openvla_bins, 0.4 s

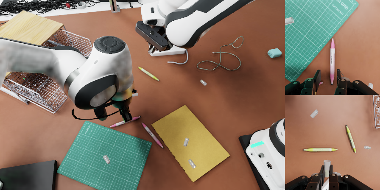R 42 -191 758, -22 36 91, -77 -64 7, 13. L -69 75 702, 2 54 84, -38 -78 50, 35. Camera 716, -3 -53 -85

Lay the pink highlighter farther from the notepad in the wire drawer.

128 128 128 128 128 128 0 125 137 142 129 130 131 104
